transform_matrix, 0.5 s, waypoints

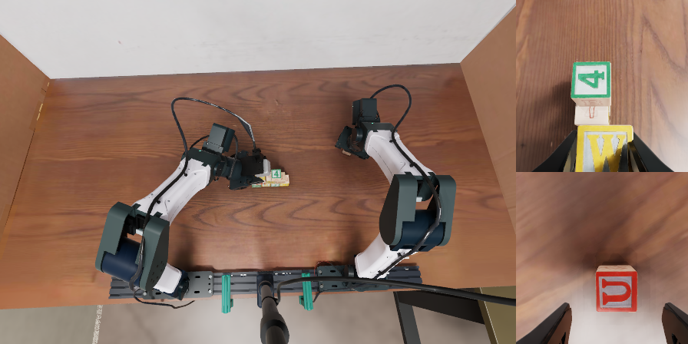R 405 -299 59, 31 -16 -94, -49 -87 -1, 54. L 296 5 106, 0 -72 -70, -100 1 -1, 29. Camera 44 15 864, 33 -1 -94, -4 -100 -1
right matrix: 0.816 -0.486 0.311 0.405 -0.460 -0.874 -0.160 -0.299 0.350 -0.012 -0.937 0.059; gripper: 0.054
left matrix: -0.014 -1.000 0.004 0.296 -0.696 0.007 -0.718 0.005 0.718 -0.013 -0.696 0.106; gripper: 0.029

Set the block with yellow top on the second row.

right matrix: 0.829 -0.476 0.293 0.412 -0.449 -0.879 -0.158 -0.304 0.333 -0.001 -0.943 0.024
left matrix: 0.001 -1.000 -0.005 0.305 -0.706 0.003 -0.708 -0.011 0.708 0.005 -0.706 0.082; gripper: 0.019
